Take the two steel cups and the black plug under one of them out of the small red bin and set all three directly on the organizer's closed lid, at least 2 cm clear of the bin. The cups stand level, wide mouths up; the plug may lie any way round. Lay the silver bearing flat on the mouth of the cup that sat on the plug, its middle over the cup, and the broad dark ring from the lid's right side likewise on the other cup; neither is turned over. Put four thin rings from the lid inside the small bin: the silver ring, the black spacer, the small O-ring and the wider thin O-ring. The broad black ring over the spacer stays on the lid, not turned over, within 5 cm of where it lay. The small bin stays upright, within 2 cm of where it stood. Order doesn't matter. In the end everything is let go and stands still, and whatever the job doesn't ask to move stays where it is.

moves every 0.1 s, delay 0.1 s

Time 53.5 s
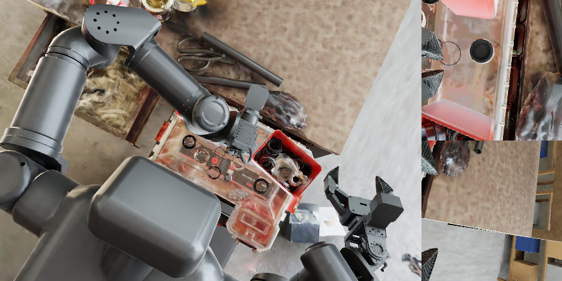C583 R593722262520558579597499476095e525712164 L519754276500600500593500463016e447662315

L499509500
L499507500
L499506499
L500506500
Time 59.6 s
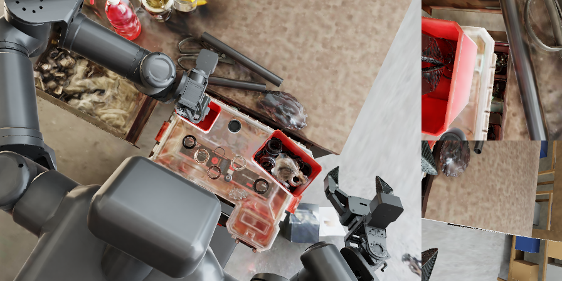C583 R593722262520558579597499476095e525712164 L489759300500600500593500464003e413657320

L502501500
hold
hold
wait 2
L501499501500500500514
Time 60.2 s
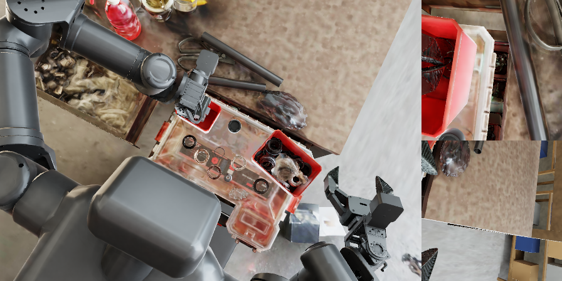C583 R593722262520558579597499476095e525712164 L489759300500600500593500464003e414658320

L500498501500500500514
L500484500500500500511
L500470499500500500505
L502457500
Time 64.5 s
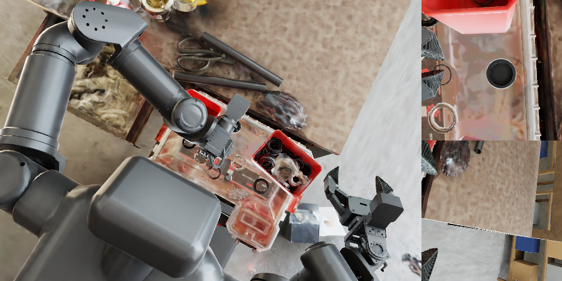C583 R593722262520558579597499476095e525712164 L504763274500600500585500448015e439663318

L500500500
hold
L500500500
L499499500
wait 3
L499499500500500500483
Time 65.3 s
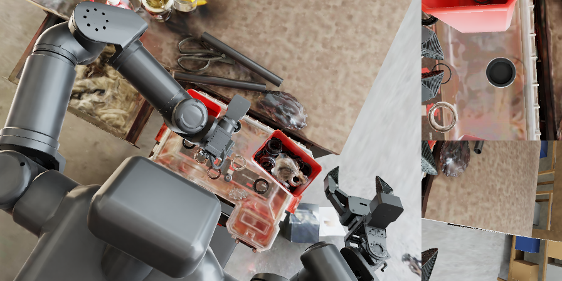C583 R593722262520558579597499476095e525712164 L505763274500600500585500448017e439663318

L500499500500500500483
L500499500500500500490
hold
hold
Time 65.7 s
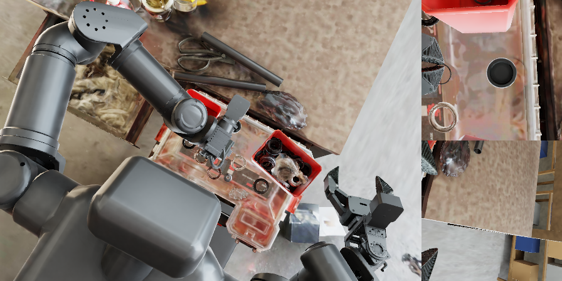C583 R593722262520558579597499476095e525712164 L504763274500600500585500448004e439663318

hold
L500484500
L500468500
L504452501
L503445501
L499448513
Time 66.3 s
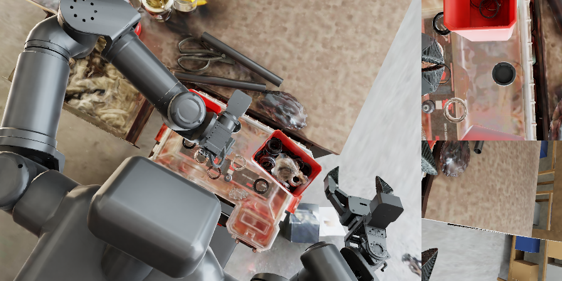C583 R593722262520558579597499476095e525712164 L504749274498600499585501448004e436656320

L494455524
L490475532
L488492534
L485501535
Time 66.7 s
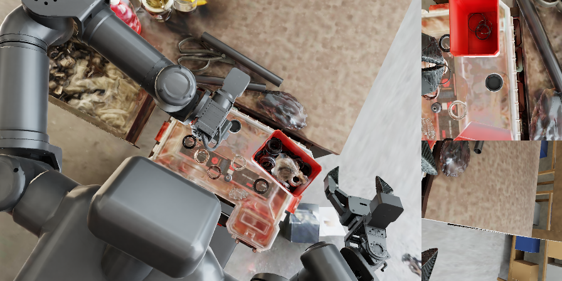C583 R593722262520558579597499476095e525712164 L500735283500600500585500447004e427648322

L492501523
L492503522
L488505528
L485507536
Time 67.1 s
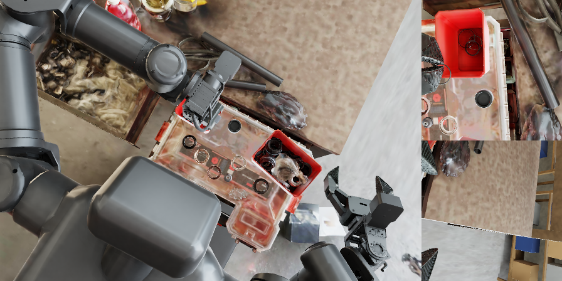C583 R593722262520558579597499476095e525712164 L495736293500600499585500447004e419646322

L492504522
L495516513
L496528511
L492533511
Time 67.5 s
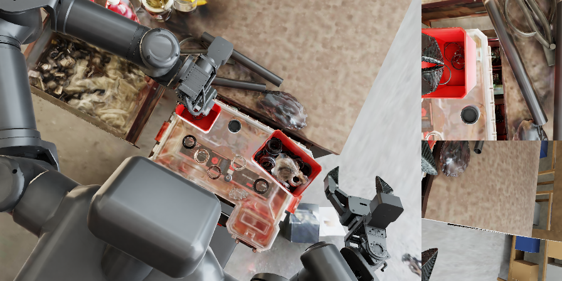C583 R593722262520558579597499476095e525712164 L492740301501600500585500448004e414647322

L494520507
L497517502
L500518501
L499519499
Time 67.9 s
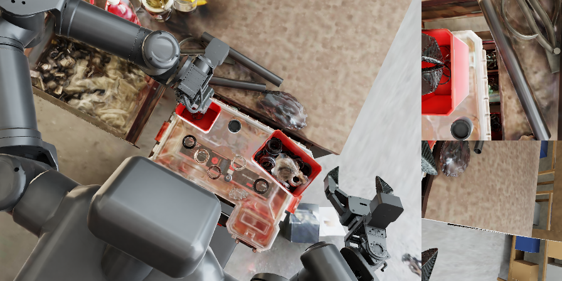C583 R593722262520558579597499476095e525712164 L491749304500600500585500448004e414650321

L500516500
L500513500
L499510500
L500508500
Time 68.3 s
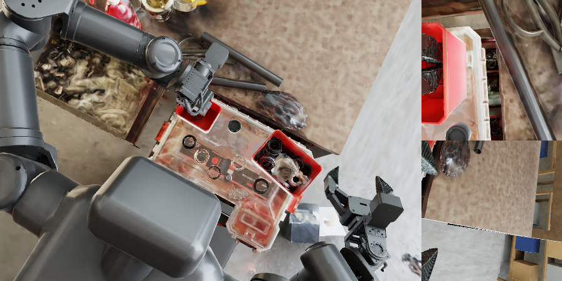C583 R593722262520558579597499476095e525712164 L491755304500600500585500448003e416653321

L500507500
L500507500
L500507501
L500507501
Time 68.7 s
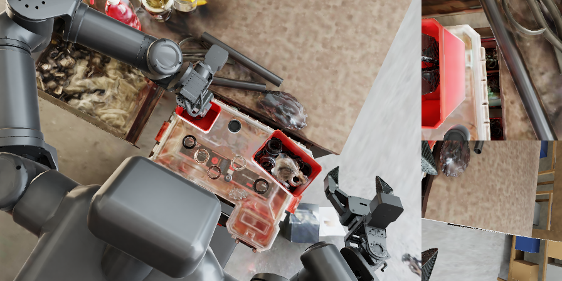C583 R593722262520558579597499476095e525712164 L491757303500600500585500448003e416654321

L500505500
L500503500
hold
hold
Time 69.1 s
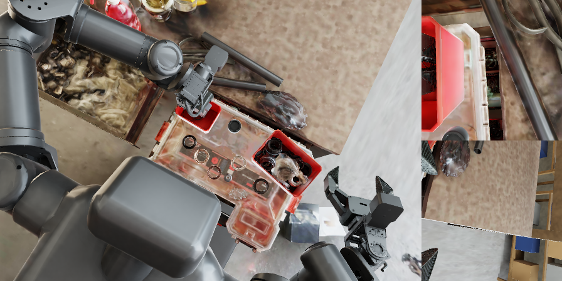C583 R593722262520558579597499476095e525712164 L491759304500600500585500448003e417655321

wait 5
R486504496497493499460 L500500500500500500514
R473508492493486498460 L500499499500500500513
R467511488490484498460 L500484499500500500511
R466511488490483498460 L500469500
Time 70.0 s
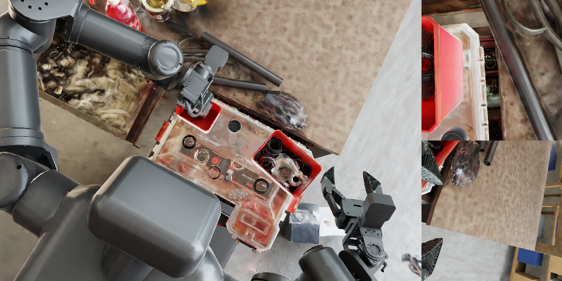C583 R586723260512563577599496488066e527710159 L490758303499600500585500448013e417654321

R479507493494490498464 L502475502
R483506493495492499474 L500476502
R479506493495489499486e512486481 L495469500
R478507492494488498495e514484481 L498463503
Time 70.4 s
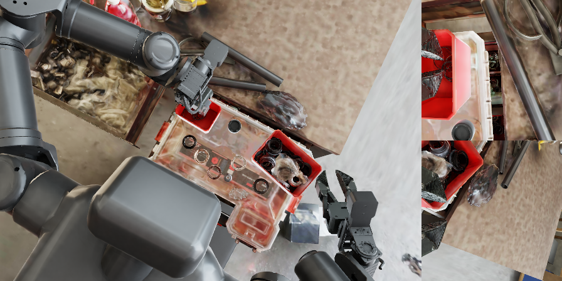C583 R576726257500569573600494506026e531705151 L490748303499600499585501448015e413650321

R479508490493489498500 L489468505
R475508492493488498500 L480472507
R476507493494488498500 L477475507
R476507492494488499500 L475478507
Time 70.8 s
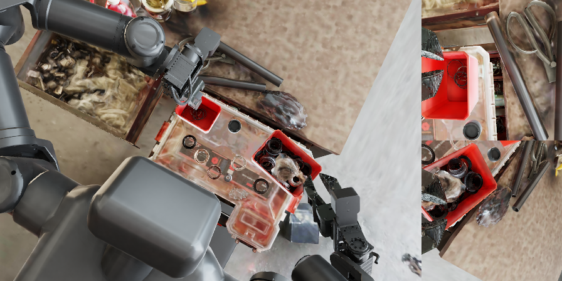C583 R567729254491575566597492522023e537699144 L484736305499600500585500448016e405644320

R476508491493488499500 L471481508
R477507492494488498500 L470483508
R472508491493486498500 L483490505
R467510489491484498500 L496496501e496491498
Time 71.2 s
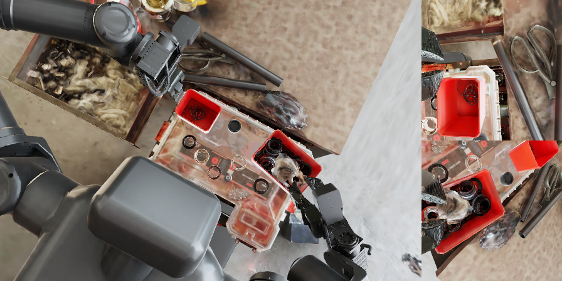C583 R559731252483580558593493537023e542694141 L474729308500600500585500448016e394642316

R465510488490482498500 Le502491500
R465509488491482498500
R470511491492482497500e535488514
R473514492491482497500
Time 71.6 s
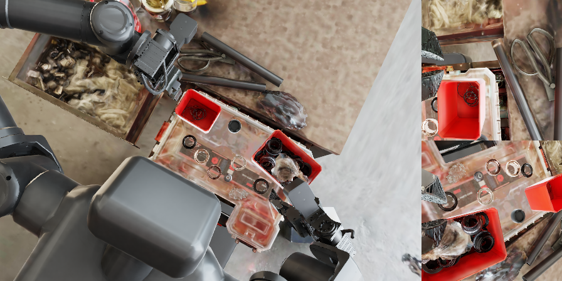C583 R544736246473587540580497560023e556687143 L472728309500600500585500448016e393639316

R480524494494488498500
R489530497498494498500
R490533495
R493519495e490505496
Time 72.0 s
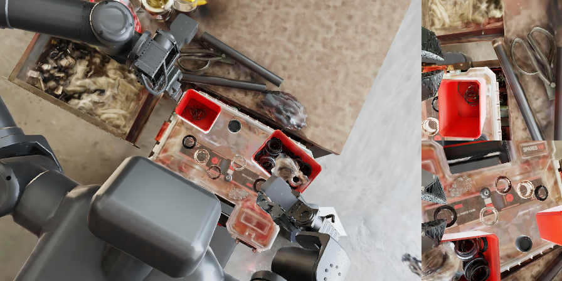C583 R537745245471591531570498571023e563685147 L472728308500600500585500448016e393639316

R496516497 Le501493500
R498518499 Le502493500
R499519498
R499516498
